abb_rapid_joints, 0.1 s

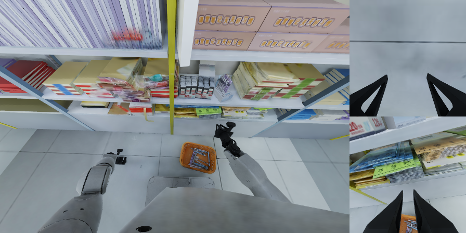R joints 20 -35 16 115 -45 -7 -29, 495 -256 498, 93 0 -37, -8 -98 -19, 23. L joints 17 25 -4 -6 -4 22 27, 308 576 49, 0 0 -100, 0 -100 0, 89. Torso joints -611. Base. Camera 159 61 1153, 53 0 -85, 2 -100 1
T_ROB_R: MoveAbsJ [20.4,-34.7,15.6,115.1,-45.4,-7.4,-28.9], vmax, fine, tool0;
T_ROB_R: g_MoveTo 23.3;
T_ROB_L: MoveAbsJ [16.7,25.4,-3.8,-6.5,-3.8,21.6,26.7], vmax, fine, tool0;
T_ROB_L: g_MoveTo 89.0;
Set_torso [-611.0];
Set_base [0.0,0.0,0.0];

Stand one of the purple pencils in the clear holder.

T_ROB_R: MoveAbsJ [20.4,-33.4,16.2,113.6,-45.6,-7.3,-28.4], vmax, fine, tool0;
T_ROB_R: g_MoveTo 24.2;
Set_base [-0.1,0.0,0.0];
